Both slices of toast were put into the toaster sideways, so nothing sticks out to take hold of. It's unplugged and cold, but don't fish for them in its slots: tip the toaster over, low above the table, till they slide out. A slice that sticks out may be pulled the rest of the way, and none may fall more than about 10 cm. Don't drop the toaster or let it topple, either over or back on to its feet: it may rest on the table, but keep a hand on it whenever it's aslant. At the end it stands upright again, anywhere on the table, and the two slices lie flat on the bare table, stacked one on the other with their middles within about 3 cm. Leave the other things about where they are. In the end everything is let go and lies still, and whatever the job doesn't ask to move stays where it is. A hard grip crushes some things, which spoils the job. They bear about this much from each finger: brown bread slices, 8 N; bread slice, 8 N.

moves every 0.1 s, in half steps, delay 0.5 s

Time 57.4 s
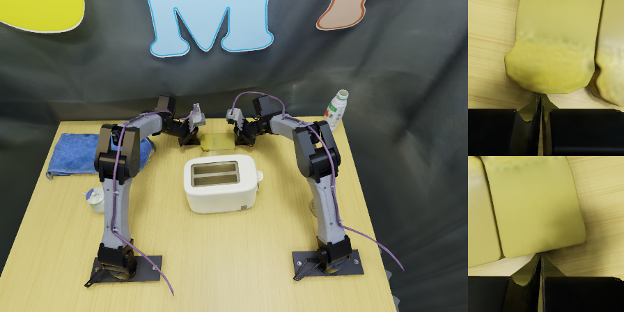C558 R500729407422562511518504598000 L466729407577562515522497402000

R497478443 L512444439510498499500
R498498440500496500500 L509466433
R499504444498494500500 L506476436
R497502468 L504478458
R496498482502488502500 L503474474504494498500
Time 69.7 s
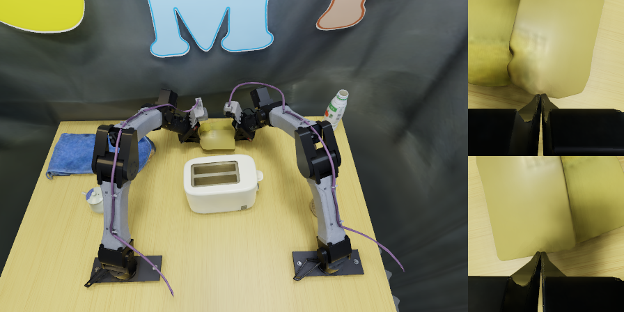C558 R499721407425565510518506598000 L467721405574565515525493403000

R494470499505496507500 L510476501505504492500
R494474499505496507500 L510478499503504494500
R494476499503496506500 L510480499503504494500
R494476499503496506500 L510480499503504494500
R494478499503496506500 L510482499503504494500
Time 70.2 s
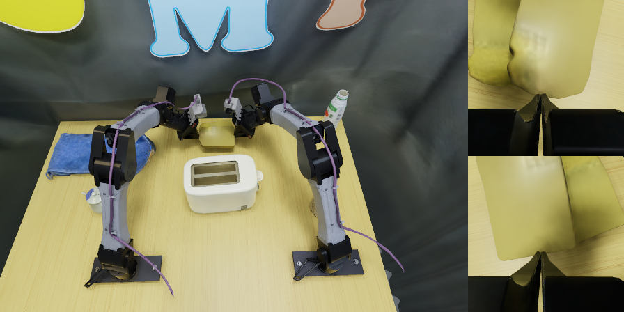C558 R499717408424564512518504598000 L467717407575564518525497403000

R494478499503494506500 L510482499503504494500
R493478513504494504500 L509482513503502494500
R491478527503494506500 L505482527503502494500
R490486539505496507500 L504488537
R490514537 L505510535
R492540523492502501500 L508534523492504497500
R492546517490506501500 L506538517490504499500
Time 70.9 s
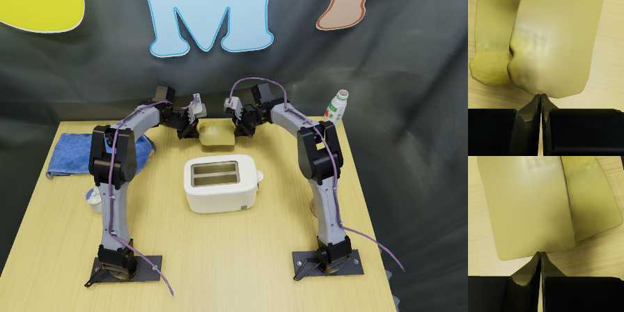C558 R499716409424564512518503598000 L467716407575563518524498403000

R492538515490510501500 L507530515492504497500
R494532520492514501500 L506524517496502498500
R494532522492516499500 L508526517
R496538522490518499500 L509530515492500497500
R496544520488518497500 L509536515490496497500
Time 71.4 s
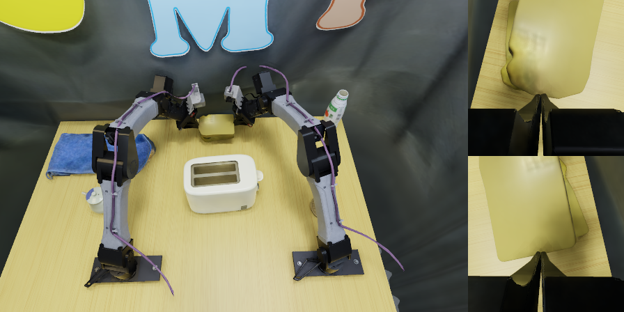C558 R498709417422561516519498598000 L466710415576562521525502403000

R496546520488518499500 L509538513490494497500
R496552522488518497500 L507544513490492497500
R496558522490518497500 L506548517490490499500
R495568514490512497500 L507556511490494499500
R496574504488504497500 L506562505490498499500
